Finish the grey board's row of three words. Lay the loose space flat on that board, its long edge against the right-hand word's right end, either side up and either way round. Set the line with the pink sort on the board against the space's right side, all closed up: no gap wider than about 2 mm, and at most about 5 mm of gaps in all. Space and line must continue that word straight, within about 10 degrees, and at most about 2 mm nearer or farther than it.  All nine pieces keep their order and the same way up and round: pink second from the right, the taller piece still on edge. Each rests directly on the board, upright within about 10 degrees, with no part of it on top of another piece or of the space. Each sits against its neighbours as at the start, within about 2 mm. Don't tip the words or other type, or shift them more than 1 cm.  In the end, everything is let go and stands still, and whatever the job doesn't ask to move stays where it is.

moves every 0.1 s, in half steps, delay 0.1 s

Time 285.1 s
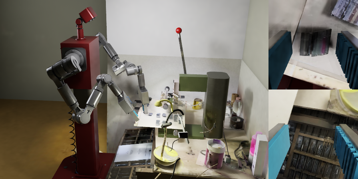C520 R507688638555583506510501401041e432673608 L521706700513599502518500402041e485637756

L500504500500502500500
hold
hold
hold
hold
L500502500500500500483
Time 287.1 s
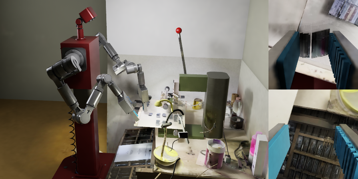C520 R507688638555583506510501401041e432673608 L521703700513599502517500401026e486637758

hold
L501500506500502500500e501504506
L502500520500512500500e506512523
L502502538500522500500e511522545
L501504554500528500500e510530561
L501502564500532502500e509532571
L497500569500534500500e507530574
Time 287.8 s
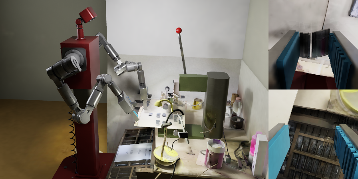C520 R507688638555583506510501401041e432673608 L522702711513599499496500400026e488642768

L493498567500532498500e503526572
L492500557502524500500e502520558
L495500535502514500500e499510534
L497498512500506500500e499504512
hold
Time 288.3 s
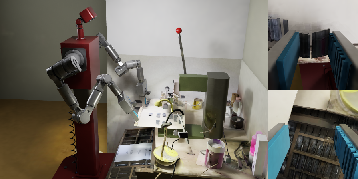C520 R507688638555583506510501401041e432673608 L520701722513599497477500403026e489646780

hold
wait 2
L506510499e500502500
L514526499e498504500
L514530499500502500500e498504500
L508514499e498502500
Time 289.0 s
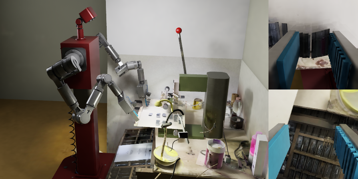C520 R507688638555583506510501401041e432673608 L522705722513599497476500403026e488647780

hold
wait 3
L500502498
L500504498
L500506500e480520484
L500506498e476524480
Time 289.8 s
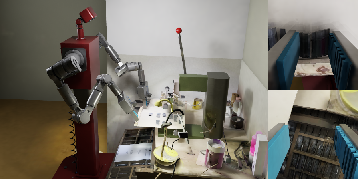C520 R507688638555583506510501401041e432673608 L523706722513599497475500403026e487648780

L498506498
hold
hold
Le493506493
Le493506493
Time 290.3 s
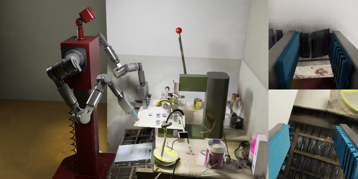C520 R507688638555583506510501401041e432673608 L523707721513599497476500403026e485650778

hold
hold
hold
L500500500500500500508
L500500500500500500508
